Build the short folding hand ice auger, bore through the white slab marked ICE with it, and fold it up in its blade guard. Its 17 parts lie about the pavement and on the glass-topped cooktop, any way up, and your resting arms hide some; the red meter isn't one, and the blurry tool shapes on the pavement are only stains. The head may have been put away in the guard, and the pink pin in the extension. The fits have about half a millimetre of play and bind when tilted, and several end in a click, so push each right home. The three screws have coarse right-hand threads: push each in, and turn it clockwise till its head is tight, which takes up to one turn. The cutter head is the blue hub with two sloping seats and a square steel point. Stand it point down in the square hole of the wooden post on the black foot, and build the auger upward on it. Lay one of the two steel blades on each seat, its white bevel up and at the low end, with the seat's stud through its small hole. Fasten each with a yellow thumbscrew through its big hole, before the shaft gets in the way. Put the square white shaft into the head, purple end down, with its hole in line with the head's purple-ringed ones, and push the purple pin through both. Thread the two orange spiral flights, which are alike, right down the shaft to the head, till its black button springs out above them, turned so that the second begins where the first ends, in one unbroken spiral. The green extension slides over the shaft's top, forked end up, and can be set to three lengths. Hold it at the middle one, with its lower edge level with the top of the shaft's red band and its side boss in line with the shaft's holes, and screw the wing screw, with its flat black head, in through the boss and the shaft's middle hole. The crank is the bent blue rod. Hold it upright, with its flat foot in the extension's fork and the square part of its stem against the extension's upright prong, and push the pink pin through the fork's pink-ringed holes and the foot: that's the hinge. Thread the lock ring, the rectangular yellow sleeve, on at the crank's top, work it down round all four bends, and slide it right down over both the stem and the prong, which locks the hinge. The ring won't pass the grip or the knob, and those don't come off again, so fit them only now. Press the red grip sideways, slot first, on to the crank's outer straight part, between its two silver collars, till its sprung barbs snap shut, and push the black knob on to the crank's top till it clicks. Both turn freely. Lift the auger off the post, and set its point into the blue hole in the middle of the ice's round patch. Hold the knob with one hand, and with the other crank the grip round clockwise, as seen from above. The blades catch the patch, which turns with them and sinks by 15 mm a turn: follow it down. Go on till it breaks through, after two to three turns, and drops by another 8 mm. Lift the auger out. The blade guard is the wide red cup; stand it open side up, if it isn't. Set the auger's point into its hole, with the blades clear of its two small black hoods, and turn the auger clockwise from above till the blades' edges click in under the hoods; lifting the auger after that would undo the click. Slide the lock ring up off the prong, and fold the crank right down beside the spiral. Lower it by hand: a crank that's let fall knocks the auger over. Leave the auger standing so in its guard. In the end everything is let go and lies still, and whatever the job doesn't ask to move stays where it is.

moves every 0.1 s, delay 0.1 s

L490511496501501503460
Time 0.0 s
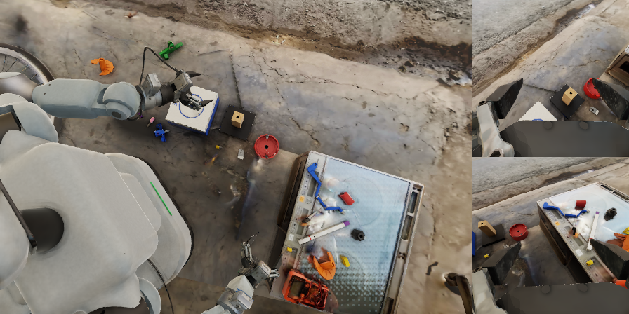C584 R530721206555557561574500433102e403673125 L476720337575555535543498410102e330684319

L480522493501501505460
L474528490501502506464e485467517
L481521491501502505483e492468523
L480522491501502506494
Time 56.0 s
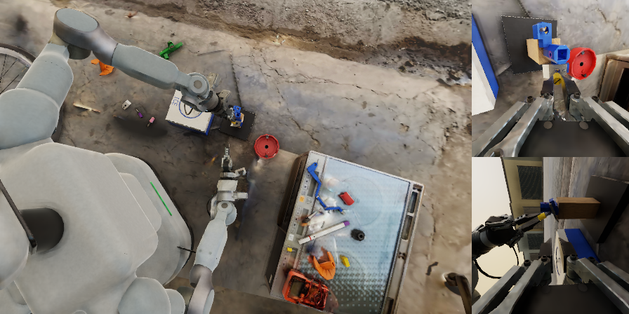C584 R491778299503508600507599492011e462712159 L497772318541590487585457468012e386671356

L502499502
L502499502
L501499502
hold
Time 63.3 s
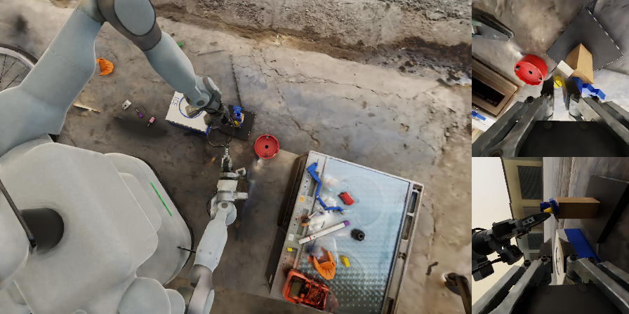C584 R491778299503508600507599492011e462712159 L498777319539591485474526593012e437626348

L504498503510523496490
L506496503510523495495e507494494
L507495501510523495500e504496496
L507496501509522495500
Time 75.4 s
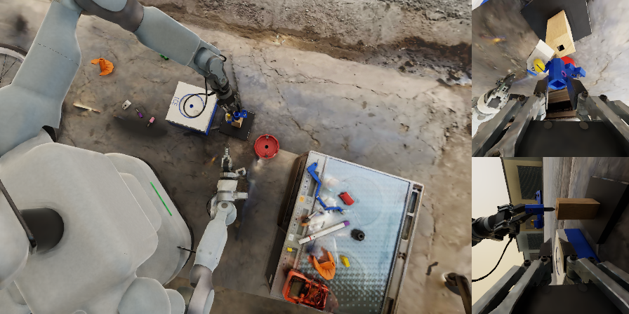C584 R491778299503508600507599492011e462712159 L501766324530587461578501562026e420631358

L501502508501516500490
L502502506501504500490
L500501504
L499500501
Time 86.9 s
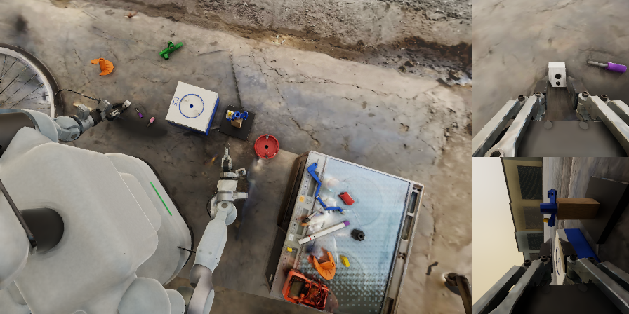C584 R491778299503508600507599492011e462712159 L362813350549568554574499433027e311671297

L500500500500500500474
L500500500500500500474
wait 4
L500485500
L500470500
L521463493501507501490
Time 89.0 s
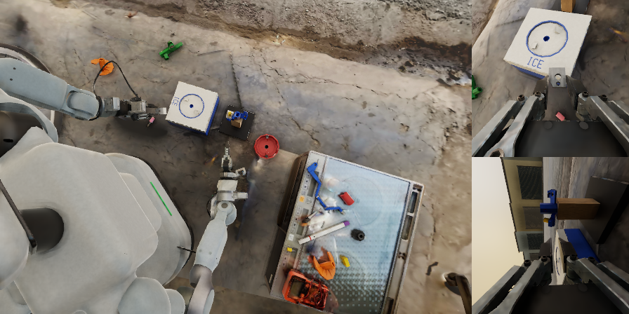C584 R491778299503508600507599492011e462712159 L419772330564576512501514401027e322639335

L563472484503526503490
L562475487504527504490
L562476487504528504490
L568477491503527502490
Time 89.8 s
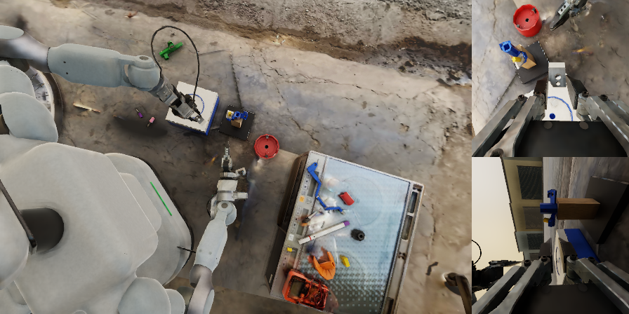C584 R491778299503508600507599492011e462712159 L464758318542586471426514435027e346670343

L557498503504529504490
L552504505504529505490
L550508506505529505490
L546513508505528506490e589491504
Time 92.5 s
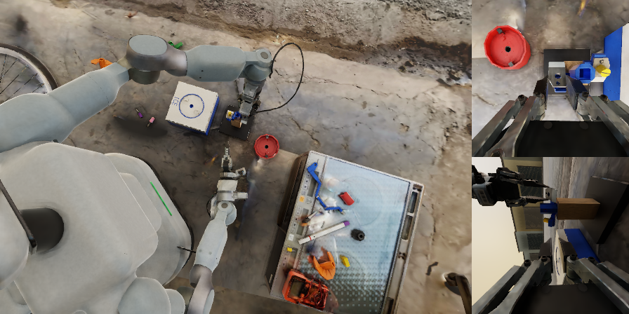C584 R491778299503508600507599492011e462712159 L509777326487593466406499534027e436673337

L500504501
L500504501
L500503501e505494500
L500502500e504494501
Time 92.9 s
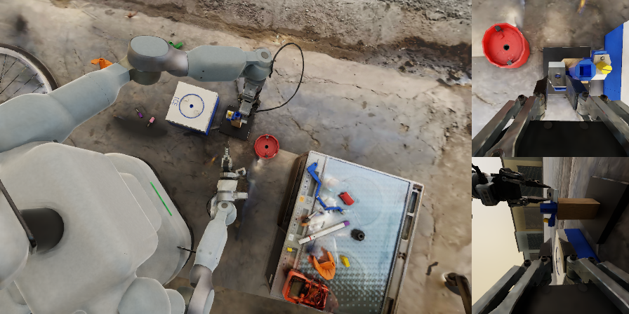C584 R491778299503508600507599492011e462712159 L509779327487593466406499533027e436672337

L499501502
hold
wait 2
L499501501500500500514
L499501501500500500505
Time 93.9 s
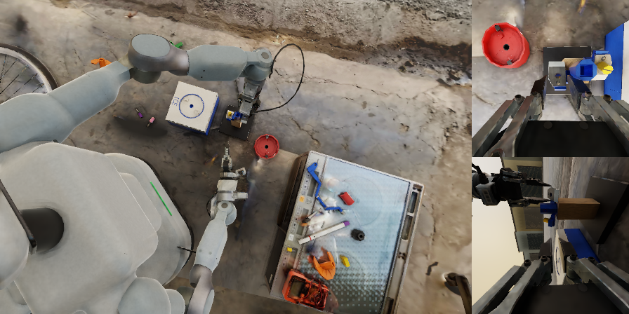C584 R491778299503508600507599492011e461712158 L509779327487593466406499534032e437671337

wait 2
R511497476491507494531 L502484505
R523494452482515489531 L504467511
R525487441481517488522 L502459512498488497500
R521482446482516488506 L496463507495477493500
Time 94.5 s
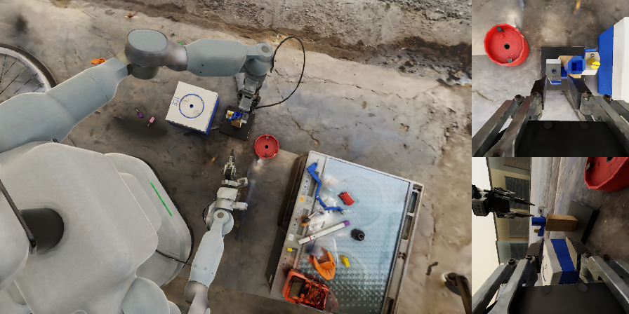C584 R499779286519525595515595472039e458706146 L509771330488593465405499530032e433668341

R522484446482516488500e473473461 L487467505493475492500e437483543
R522485445482517488500e472477469 L487468498493476492500e439482534
R524486443482518488500 L486467499494476493500
R524487444481517488500 L487466498493475493500
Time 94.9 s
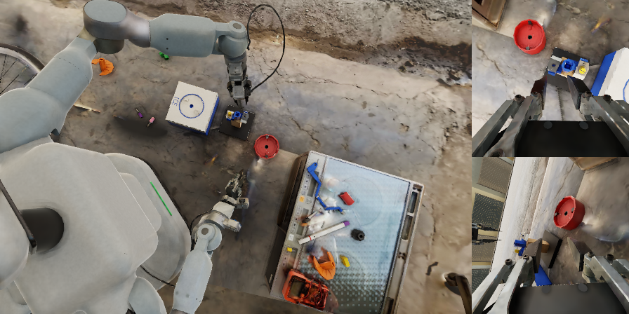C584 R510774261548544576521579442041e449696130 L504758334513590458401510490032e409662356

R524488445481517488500 L487467498493476493500
R524488445481517488500e478493494 L487467497493476493500
R524489444481517489500e475498500 L492480496496486495500
R525490443482518489500 L496493494
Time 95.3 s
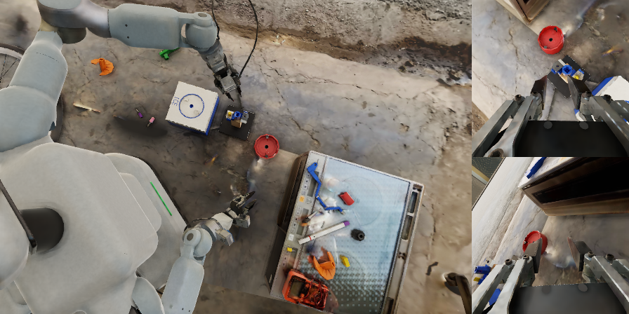C584 R522770237573550547516553417041e443691125 L499747336536584460412517455032e387659361

R526490443481518488500 L502497493
R525491443481518488500 L502498498
R525492443481518488500e477515519 L502498498
R526493442480518488500e478517523 L502498498
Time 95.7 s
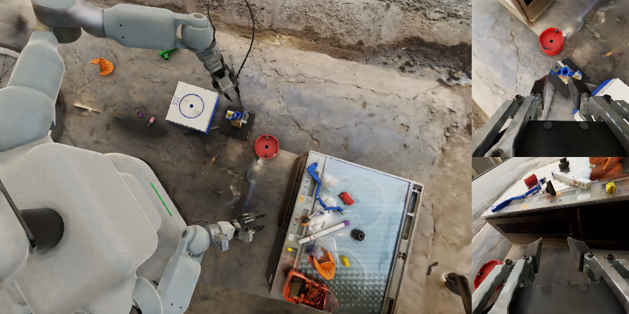C584 R533765213589543512500525403041e435694129 L499746335538583460413517454032e384658361

R526494441480519488500 L502498498
R526493441480518488500 L502498498
R515498466489510494500 L502498498
R505502490497503499500e496505507 L501499498
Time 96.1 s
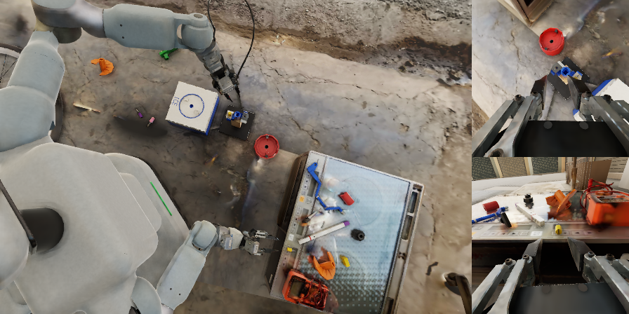C584 R543761190594526480479501402041e430700137 L499746335538583460413517454032e384658361

Re495502505
hold
hold
hold
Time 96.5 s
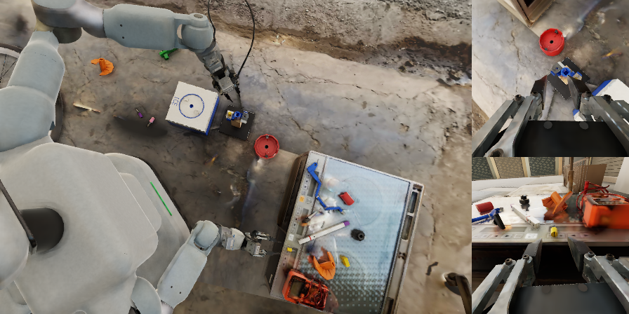C584 R543761189594525478477499403041e430701139 L499746334538583459413517454032e384658361

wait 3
R508502497500500500490
R515503496500500500490
R515501496500500499493
R513500497
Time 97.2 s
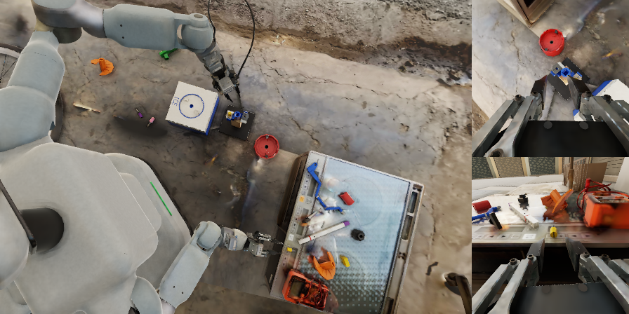C584 R546762188594526478477499403033e431701139 L499746334538583459413517454032e384658361

R511502497
R512500497
R508500498
R507500498
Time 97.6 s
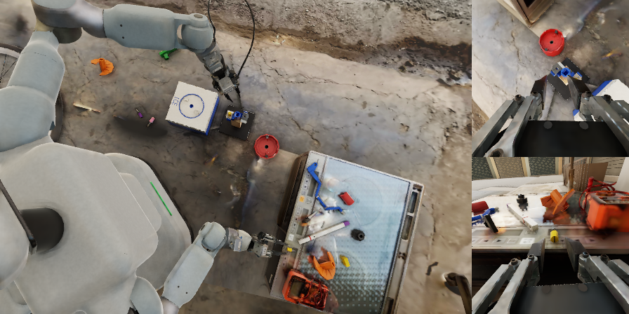C584 R550763187594525478477500403033e433702139 L499746334538583459413517454032e384658361

R507501498
R508500498
R508500498
R507500499
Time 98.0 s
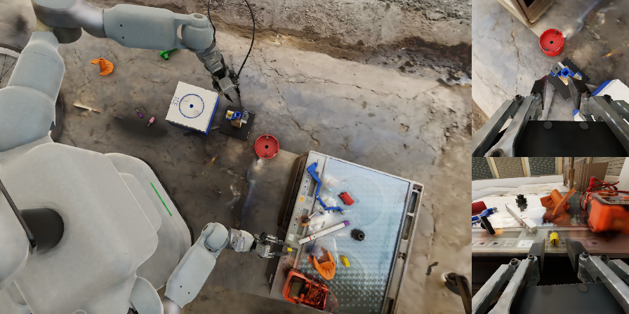C584 R552764187594525478477500403033e434702139 L499746334538583459413517454032e384658361

R504499499
R502499500
hold
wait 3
R501500500500500500467
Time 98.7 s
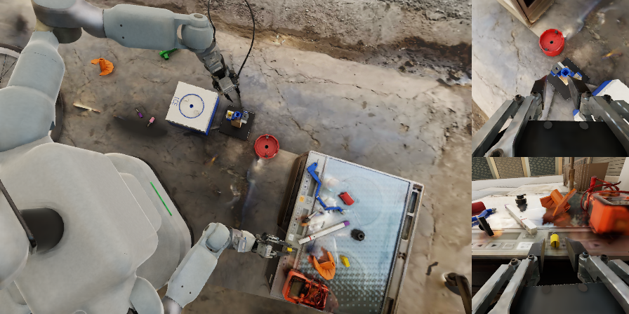C584 R554764186594525478477500403033e435703139 L499746334538583459413517454032e384658361

R501500500500500500467
R501500500500500500479
R500500500500500500488
R500500500500500500488
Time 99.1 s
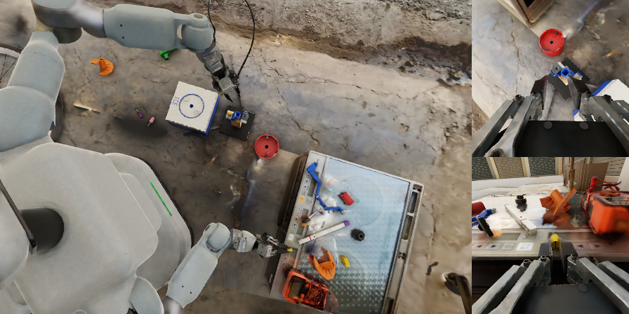C584 R554764186594525478477500403012e435702139 L499746334538583459413517454032e383659360

R500500500500500500488
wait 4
R500485500 L493506503490493502500
R500470500 L487512506479485503500
R492457519499490492490 L480521516477482505500
R483454539498481485490 L479522517477482505500
R474463546497478485490e489485485 L481520514477481505500
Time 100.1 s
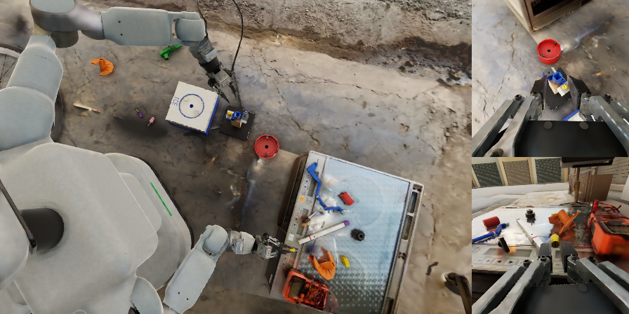C584 R553750192598516487487499401012e435699135 L495749334545570444423498436032e379662359

R475464546497478484490e491488489 L479521515477481505500
R476466544497478482490 L479521514477482505500
R478469544496478481490 L480522515477482505500
R479473543495478480490 L481521513477482504500
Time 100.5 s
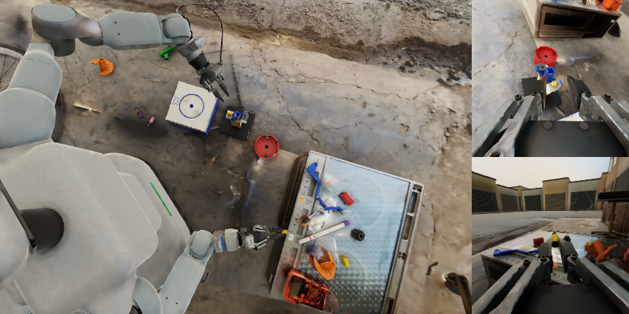C584 R543733212598490520519494402012e434694130 L488755338557551436443469424032e375669356

R480474543495478478490 L480522512477482505500
R482477541495479478490 L479522512477482505500
R484479540495479477490 L481521512476482505500
R485481539495480476490 L486516508487490503500
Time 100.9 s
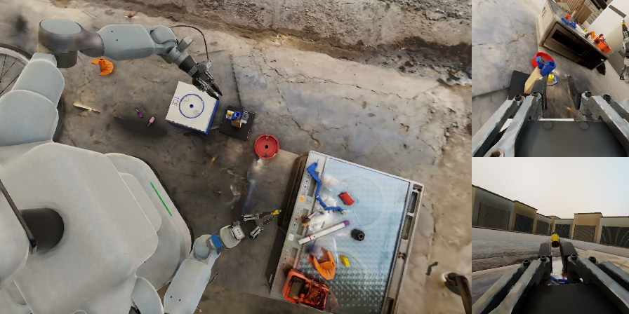C584 R533721230578463550545477414012e442695130 L482761341572531438465439429032e372676351

R485483540494480475490 L493509505497497502500
R483485542494480475490 L500499503
R485486540494481475490 L501499502
R487488538494482474490 L501499502
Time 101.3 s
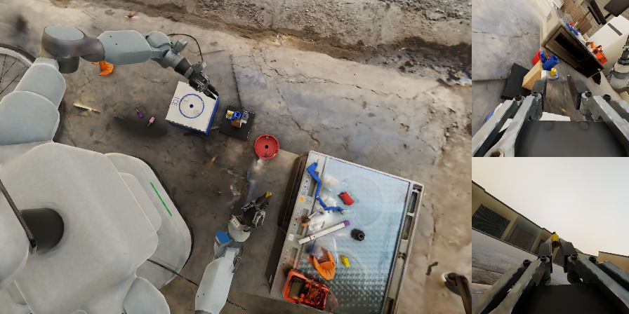C584 R525713247543445572554452431013e470693133 L479764342575528440470433432032e372680349

R488490536495484473490 L501499502
R489493535495485472490 L501498502
R490493534495485472490 L501498501
R492495533496486472490 L500499501
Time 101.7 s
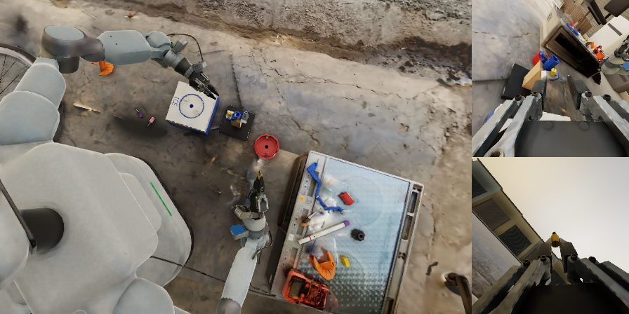C584 R518710261500442582543426448013e487692143 L479764342575528440470433432032e372680349

R493496532496487472490
R493499532496488471490e538489532
R494499531497489470490e540483532
R492503531497488470490
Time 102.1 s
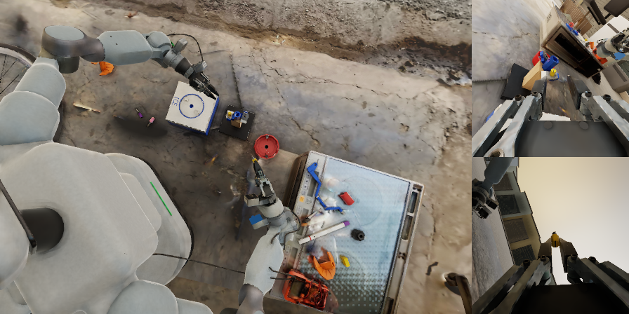C584 R513710274462456581517410460013e500690154 L479764342575528440470433432032e372680349

R492504530498489470490
R494506529498490470490
R495508528498490470490e529476528
R495510527499490470490e528473527
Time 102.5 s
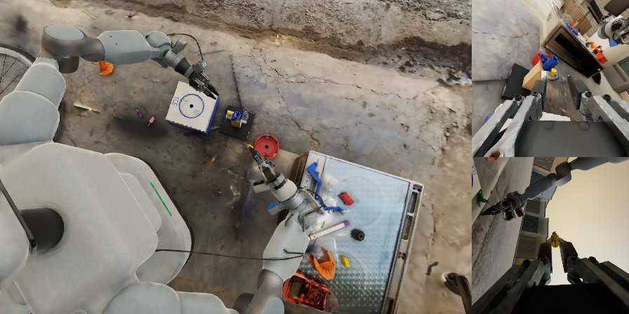C584 R509714285435483574482409463013e512683166 L479764342575528440470433432032e372680349

R493512526498490469490
R493514525499491469490
R493514524501491469490
R493517524501490469490
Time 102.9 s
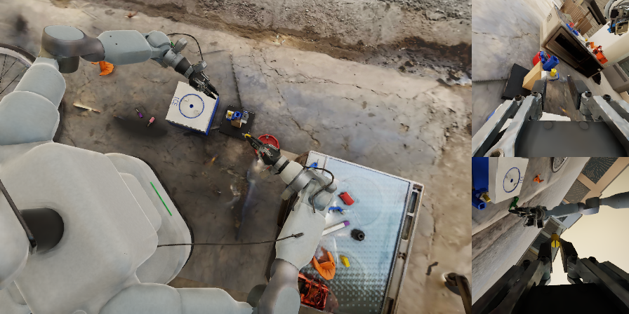C584 R507722295426517565447425460013e521674175 L479764343575528440470433432032e372680349

R493517523501490470490e513479518
R493518523502491470490
R493522521502491469490
R492524520502490470490
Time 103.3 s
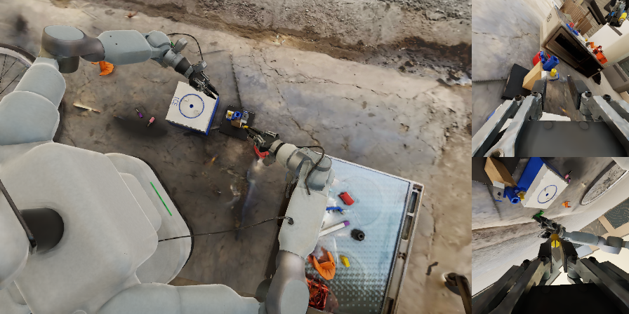C584 R507732304435549557424456452013e525667182 L479764343575528440470433432032e372680349

R491525520502490470490
R492528519503490470490
R491529518503489471490
R493534517503489471490
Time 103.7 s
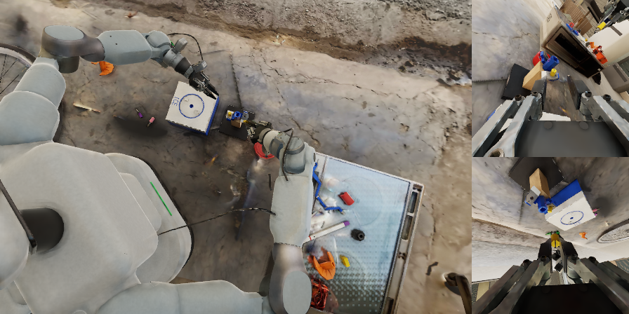C584 R508744312456573553420495441012e527664187 L479764343575528440470433432032e372680349

R494537516503489471490
R494541513503489472490
R495544512503489473490e500495529
R495544511501492480490e499494532
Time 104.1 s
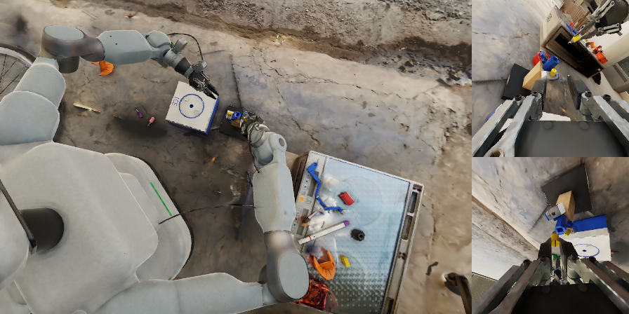C584 R509760319484583553434531431012e526664195 L479764343575528440470433432032e372680349

R499542509500493486490
R503525505500497493490
R500511499e499499507
Re501496504
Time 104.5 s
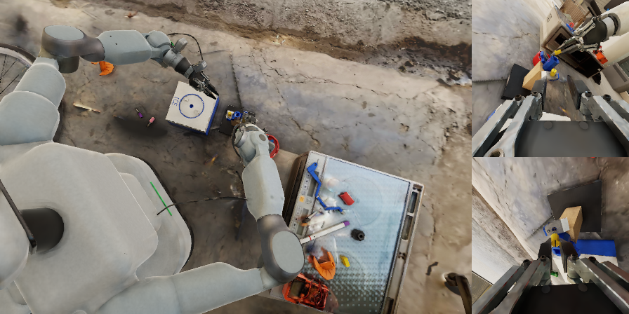C584 R509772322494584553446542427012e525664204 L479764343575528440470433432032e372680349

hold
hold
hold
hold
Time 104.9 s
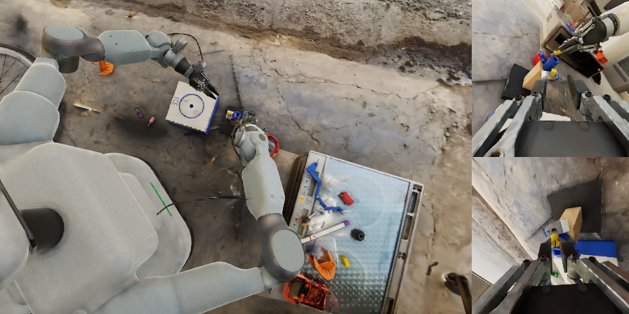C584 R509772322494584553446542427012e526663205 L479764343575528440470433432032e372680349

hold
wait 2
R500502502
R500505503
R500504502e502489512
